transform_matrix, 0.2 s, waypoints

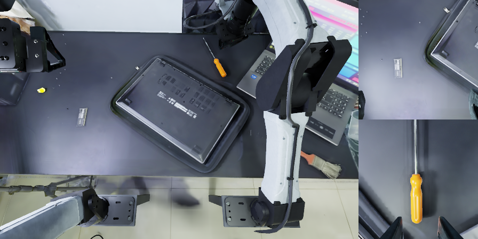R 516 -154 112, 20 6 -98, 35 -94 1, 33. L 274 277 303, 46 0 -89, 2 -100 2, 98. Camera 55 2 557, 38 0 -93, 1 -100 0
right matrix: 0.917 0.345 0.200 0.516 0.339 -0.939 0.064 -0.154 0.209 0.009 -0.978 0.112; gripper: 0.033
left matrix: 0.890 0.023 0.456 0.274 0.028 -1.000 -0.004 0.277 0.456 0.016 -0.890 0.303; gripper: 0.098

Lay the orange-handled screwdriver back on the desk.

right matrix: 0.927 0.345 0.148 0.504 0.341 -0.938 0.055 -0.156 0.158 -0.001 -0.987 0.115; gripper: 0.034
left matrix: 0.890 0.023 0.456 0.274 0.028 -1.000 -0.004 0.277 0.456 0.017 -0.890 0.303
